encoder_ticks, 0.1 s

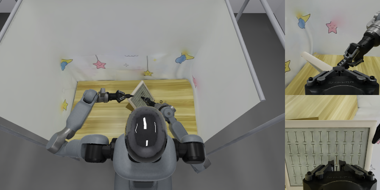R joints -70 69 2 120 -78 13 -45, 455 15 139, 66 57 -49, 27 43 86, 12. L joints 60 -37 -12 -100 -37 9 58, 436 84 212, 20 -93 -30, -98 -20 -2, 0. Camera -153 9 1331, 47 0 -88, 0 -100 0
1253,2835,2068,3414,1157,2193,1536,12,2725,1624,1911,911,1632,2154,2709,0

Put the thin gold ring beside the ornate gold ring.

1254,2835,2068,3413,1158,2193,1537,10,2727,1625,1916,915,1635,2157,2710,0
